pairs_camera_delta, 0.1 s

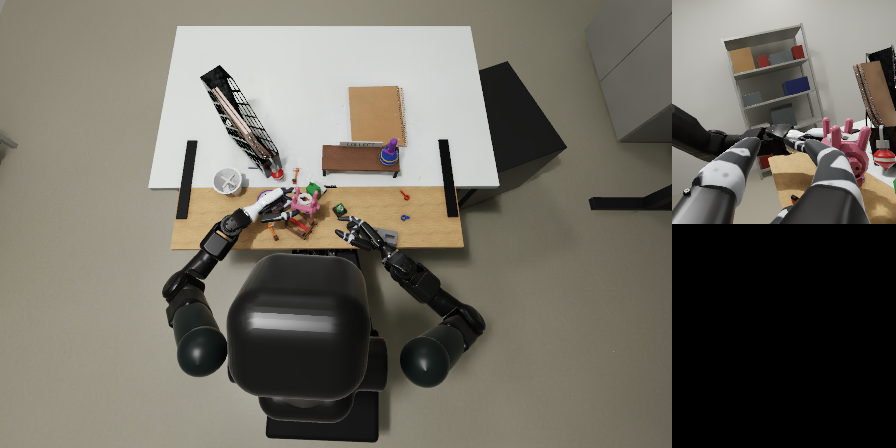R 5 2 972, -94 -30 -14, 17 -82 55, 34, tips 8 45 211, 14 93 203, -3 55 138, -25 64 135, -47 75 136. L -112 -64 1073, 97 5 -23, 16 -84 51, 53, tips 5 38 184, 15 141 186, 25 88 133, 47 96 126, 69 107 120. Camera 1120, 1 -32 -95

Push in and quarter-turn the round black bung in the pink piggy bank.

R: position x=+23 y=+7 z=+9 rotation rx=+9.2 ry=+8.9 rz=-15.0 grip=-4 | L: grip=-50
